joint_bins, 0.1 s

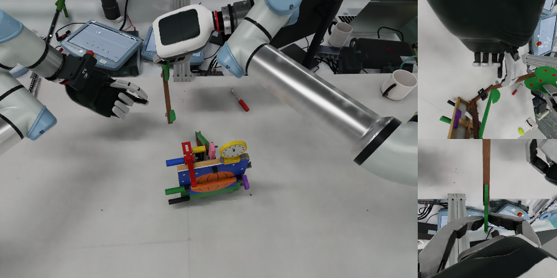R joints 60 -15 38 -150 223 -140, 813 57 227, 36 31 -88, -23 94 24, 4, tips 22 116 198, 29 134 200, 11 102 144, -14 105 142, -31 108 141. L joints -59 -134 -63 -133 222 -168, 713 117 182, -20 -97 -12, 17 9 -98, 22, tips -29 102 209, -31 138 211, -15 98 148, 10 103 143, 26 109 141. Camera 189 -13 804, 52 -6 -85, -5 -100 4

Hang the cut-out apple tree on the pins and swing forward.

130 118 131 157 129 129 0 128 128 128 128 128 128 128 128 128 128 128 128 128 128 128 128 128 128 128 128 128 81 128 128 128 128 128 128 128 128 128 128 128 128 128 128 128
